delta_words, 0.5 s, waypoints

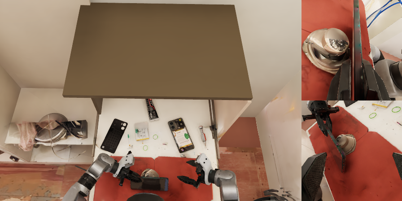R 141 1001 208, -82 48 31, 52 41 75, 82. L -38 1070 185, 86 39 -33, -5 -57 -82, 9. Camera 1126, 1 89 46, 100 -1 0

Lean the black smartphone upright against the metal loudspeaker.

R right 0 open 1 L left 1 down 2 away 3 tipaway 1 open 21
